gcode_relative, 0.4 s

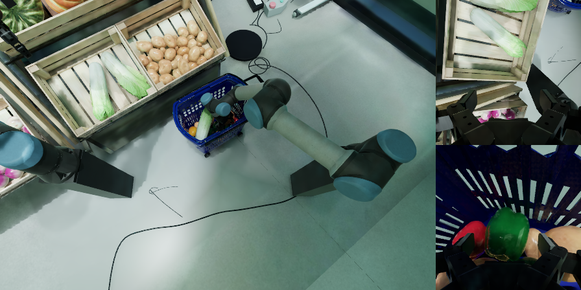R 382 -115 124, -25 -49 -84, -77 62 -14, 85. L 324 610 900, -3 3 -100, -67 -74 0, 85. Camera -221 -29 1475, 33 -1 -94, -1 -100 0

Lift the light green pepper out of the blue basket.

T1 G91 G1 X-9.1 Y-12.4 Z-6.6
